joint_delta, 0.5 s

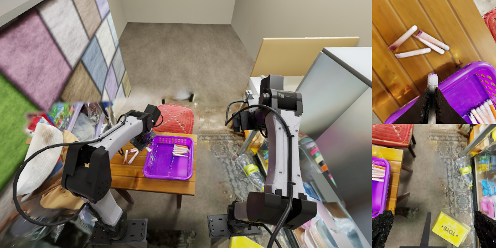R joints -14 78 98 -85 -6 -12, 276 -275 308, 43 0 -90, -1 -100 -1, 94. L joints -21 97 75 -59 -19 -70, 336 159 124, 25 25 -94, 76 -65 3, 9. Camera -125 -19 810, 64 -4 -76, -5 -100 1

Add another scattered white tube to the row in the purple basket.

L362626645370469234495
